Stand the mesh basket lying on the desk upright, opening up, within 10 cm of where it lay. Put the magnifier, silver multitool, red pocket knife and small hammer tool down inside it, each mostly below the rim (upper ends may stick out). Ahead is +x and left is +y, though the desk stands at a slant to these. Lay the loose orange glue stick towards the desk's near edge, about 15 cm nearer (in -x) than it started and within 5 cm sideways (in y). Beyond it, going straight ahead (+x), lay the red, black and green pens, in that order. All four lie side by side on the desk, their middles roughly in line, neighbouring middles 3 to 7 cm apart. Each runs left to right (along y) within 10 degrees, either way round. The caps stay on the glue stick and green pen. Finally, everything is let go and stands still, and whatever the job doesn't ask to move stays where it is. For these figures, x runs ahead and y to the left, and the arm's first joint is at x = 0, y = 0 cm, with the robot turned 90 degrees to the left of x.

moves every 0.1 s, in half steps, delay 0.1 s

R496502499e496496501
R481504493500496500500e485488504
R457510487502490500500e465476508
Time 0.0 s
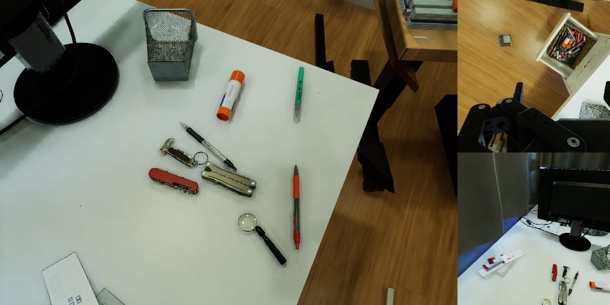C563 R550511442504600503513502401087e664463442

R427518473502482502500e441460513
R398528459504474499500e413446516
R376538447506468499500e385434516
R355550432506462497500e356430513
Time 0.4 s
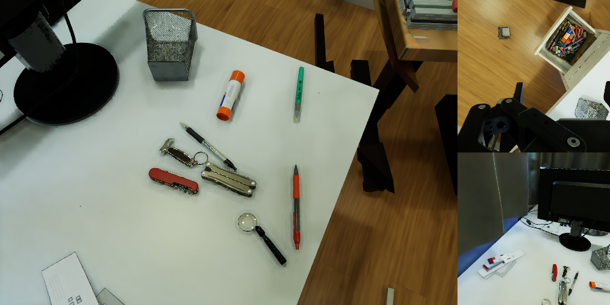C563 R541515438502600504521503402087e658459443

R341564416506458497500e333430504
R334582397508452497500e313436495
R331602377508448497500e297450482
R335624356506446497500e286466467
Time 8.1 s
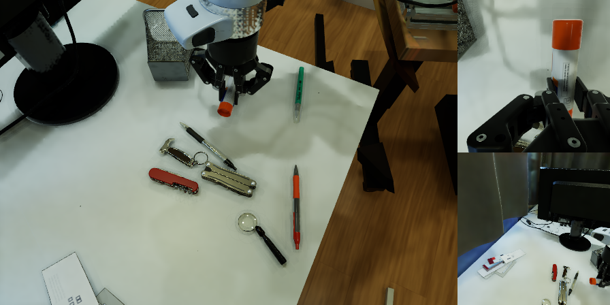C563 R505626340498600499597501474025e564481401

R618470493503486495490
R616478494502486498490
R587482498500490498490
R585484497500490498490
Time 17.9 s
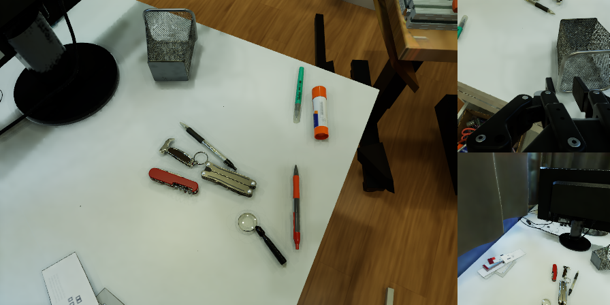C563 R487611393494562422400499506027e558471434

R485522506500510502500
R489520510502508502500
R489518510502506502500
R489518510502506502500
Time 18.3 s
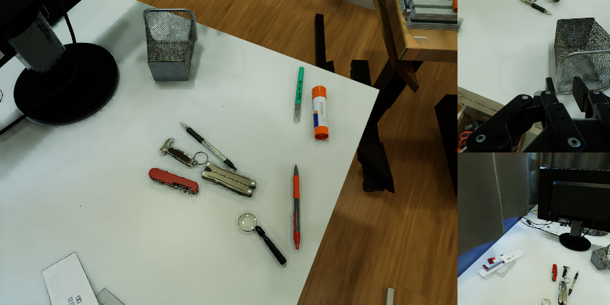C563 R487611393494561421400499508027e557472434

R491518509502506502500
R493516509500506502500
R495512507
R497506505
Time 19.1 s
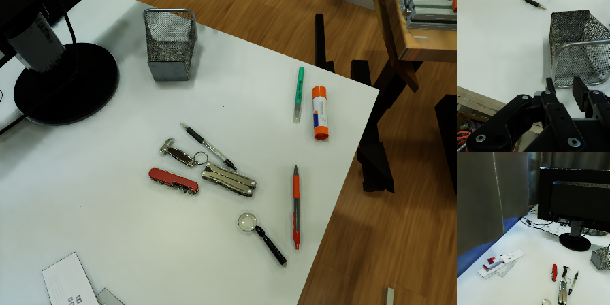C563 R485614394491562422401499511027e556473435

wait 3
R503510481512502498500
R502522463524506496500
R503534445528506496500
R506538436525506494500
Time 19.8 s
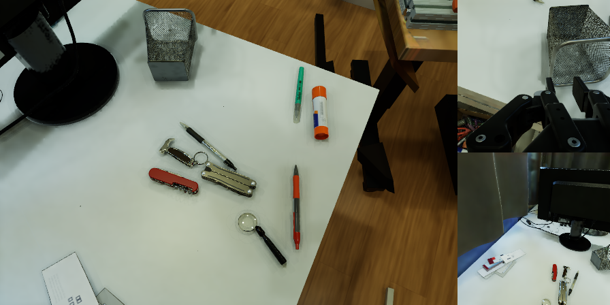C563 R484616393489566426401497512027e556473433

R505536444521506495500
R501530467515506494500
R495530481507506495500
R490528487503506495500
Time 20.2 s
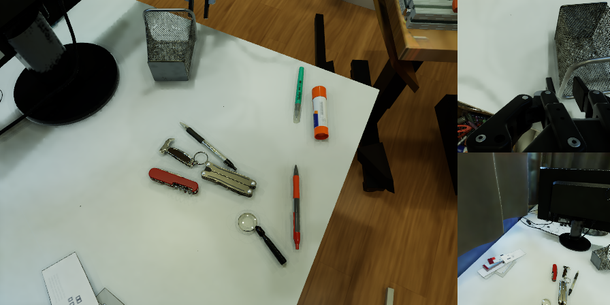C563 R486620384489574433401497513027e557474427

R490528487
R492528485
R493526483
R493524483
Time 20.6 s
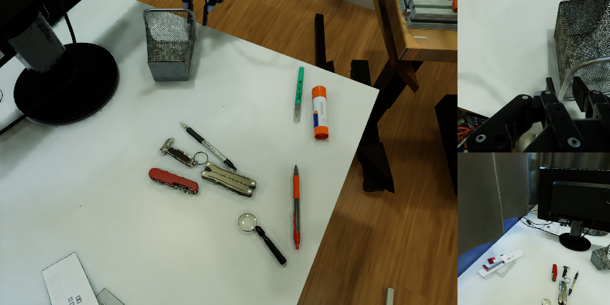C563 R485623382489574434401498514027e555476426

R493522483
R493520483
R494516487
R495512493
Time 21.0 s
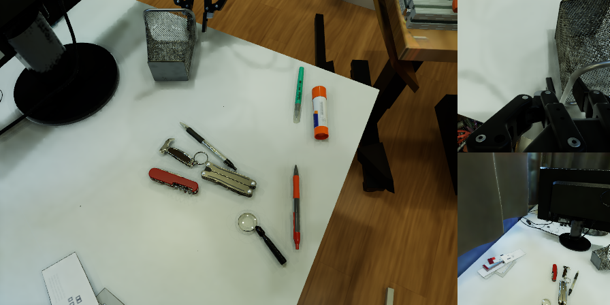C563 R485625380489574434401498515027e554478425

R495508495
R495506497
R497504496
R500504498
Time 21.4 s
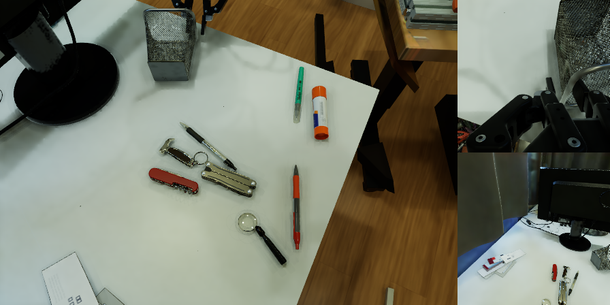C563 R484626380489574434401498515027e553479424

hold
hold
hold
hold
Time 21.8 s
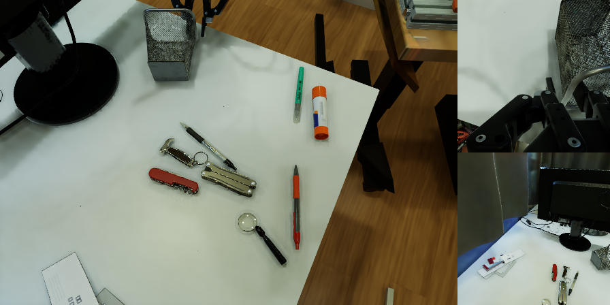C563 R484627379489575434401498515027e553479424

hold
hold
hold
hold
R500498500500498500472
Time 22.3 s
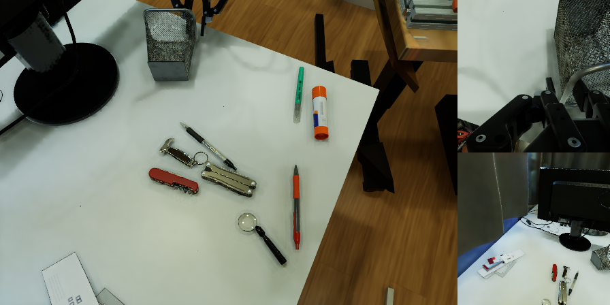C563 R484627380489575435401498515027e553479423

R500498500500498500472
R500498500500498500475
R502498500500498500485
R502500500500498500495
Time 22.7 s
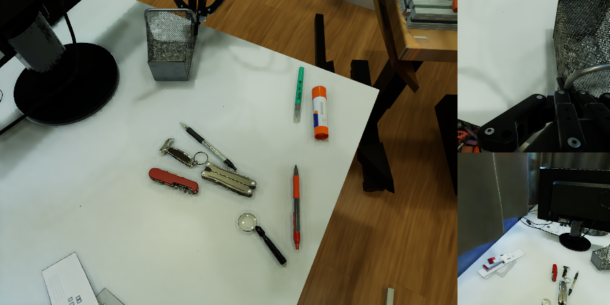C563 R484627380489575435401498515003e553479423

hold
hold
hold
hold
hold
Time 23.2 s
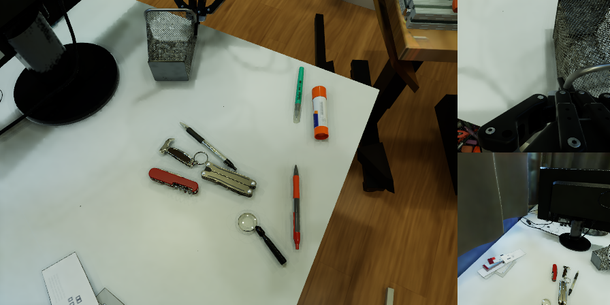C563 R484627380489575435401498515003e553479423

hold
hold
R504472499508498499497
R504444499516498499497
R506430497530496499497
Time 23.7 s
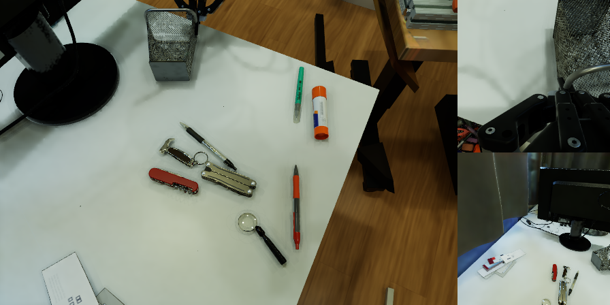C563 R484626380491577436401499513003e555478422

R507422495543496501497
R515428492549494504497
R521436493553494504497
R524448496554494506497
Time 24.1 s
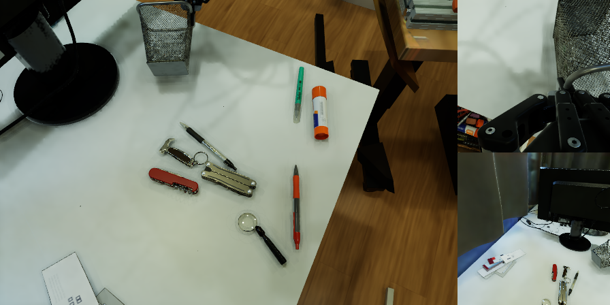C563 R483619378494588453400497508003e561473417

R522454500554494506497
R521460503552494508497
R518462501550496508497
R516466499548496509497
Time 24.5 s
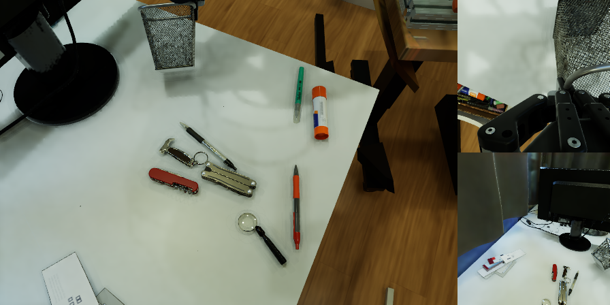C563 R485613376494598480400494501003e571469408

R517468495548494509497
R517474493548494507497
R513482492550492506497
R506490489552492508497
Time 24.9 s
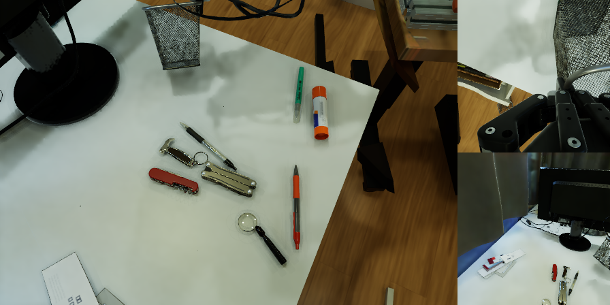C563 R489608375490599509401491494003e582470398

R498496486552492510497
R495500483553492512497
R493504481553490512497
R493506481554490512497
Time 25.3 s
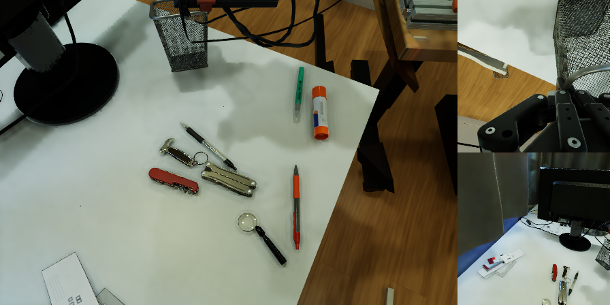C563 R491606373486594531401489487003e588474389

R495510479554490512497
R491520483544492511497
R490528485534494509497
R489530494525496504497
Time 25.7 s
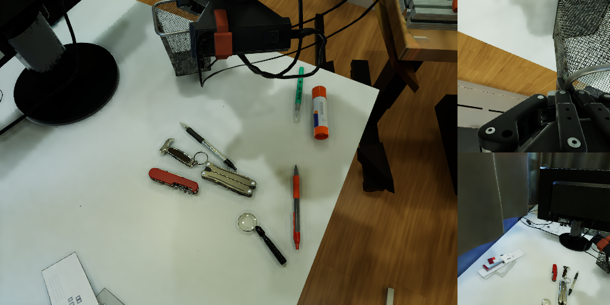C563 R492608370479582552403488480003e594483378

R488526498519496503497
R490518500512498500497
R494516499508498499497
R498516498
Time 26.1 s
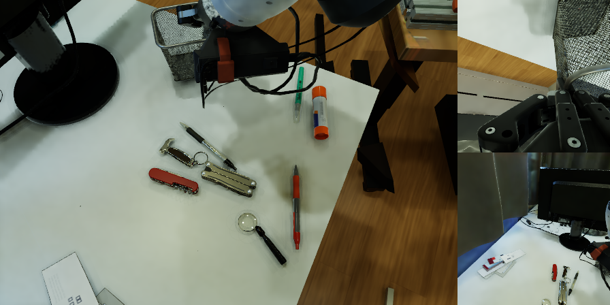C563 R491611370475577559404487477003e595490373

R500518498
R502518498
R502516498
R503514495
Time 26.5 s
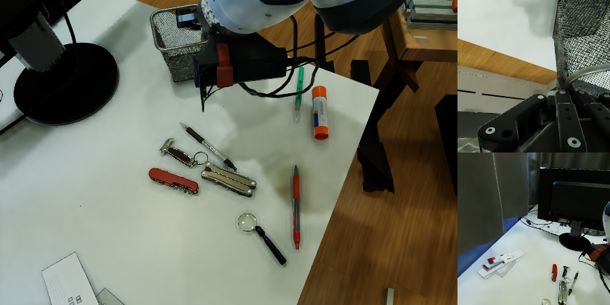C563 R491613370475575560404487476003e595492372

R503512495
R503510495
R506510497
R506510497
R506510497
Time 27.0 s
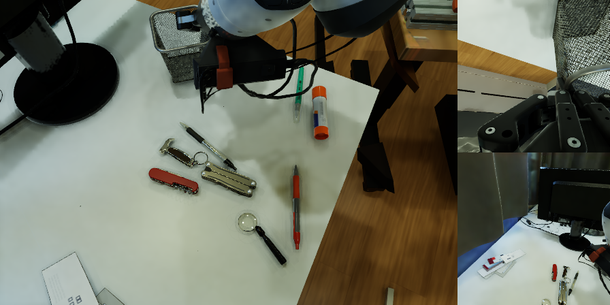C563 R491613370474575561404487476003e595493372

R504508497
R502506498
hold
hold
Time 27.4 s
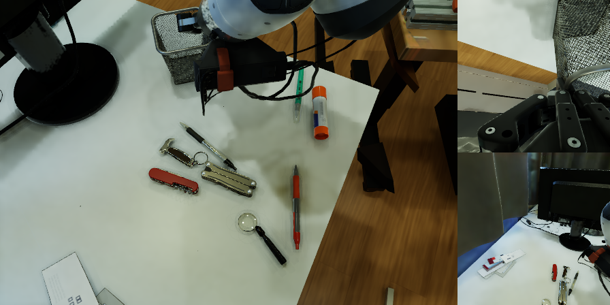C563 R491614370475575561404487477003e595493372

hold
hold
R502502500
R502502500
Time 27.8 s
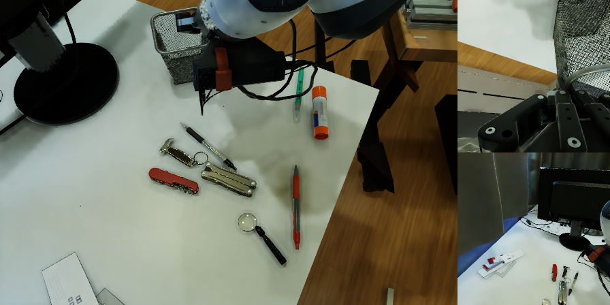C563 R491614370476576561404488477003e594493372

R502502500500500498519
R502502500500500500519
R502502500500500500517
R498498500500500502508
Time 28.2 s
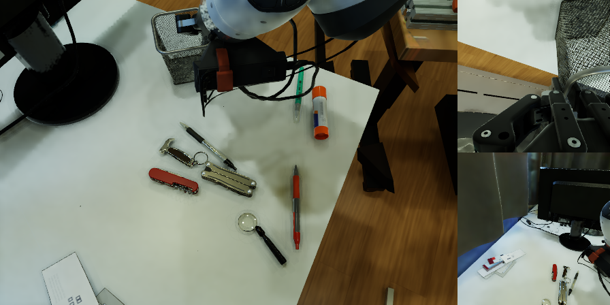C563 R491614369476576560403489476022e594493372

R496498503
R496496503
R496496503
R496496503
R496496503
R498496502
R498498502
R501466494
R504436487
R504424459502486500508
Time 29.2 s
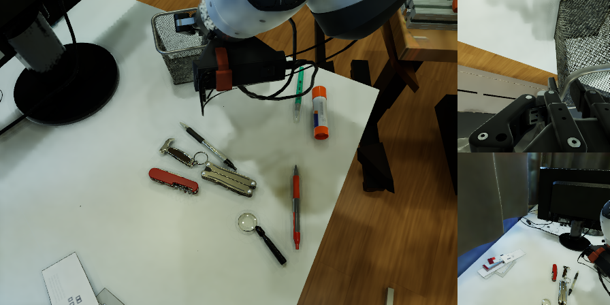C563 R490612369476576560404488477021e595492372

R506422436503472495508
R510440438505472493506
R506472434507470493500
R497500432509468493500
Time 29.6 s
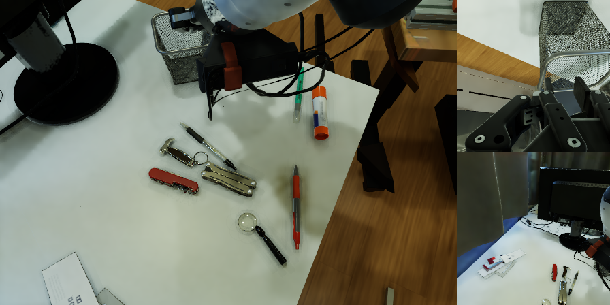C563 R490604359469576557407488465030e597490373

R492518426509466493500
R485532417509464494500
R478540410510462496500
R472542411510464496500
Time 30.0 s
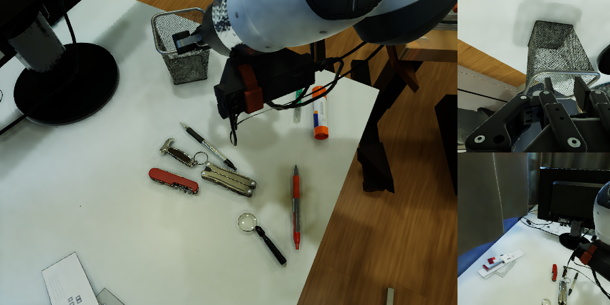C563 R490605350463575555412492452030e598492372

R469544410508464497500
R467544406508462497500
R467542406508462497500
R467542408508462499500
